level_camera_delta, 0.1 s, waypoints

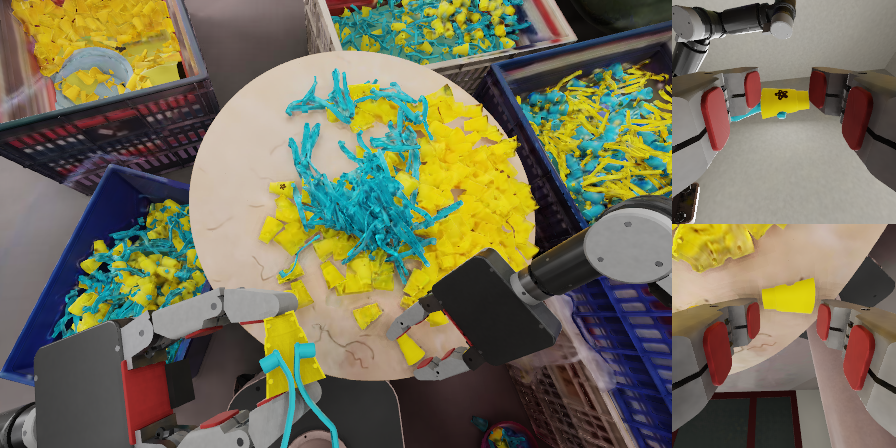R 195 646 -61, -37 85 -37, 55 -13 -83, 66. L -11 273 -24, 87 -41 28, -30 0 95, 51. Camera 668, 8 96 28, 100 -9 0

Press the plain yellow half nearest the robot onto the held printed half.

R501501499500499500485 L499498499500502500499
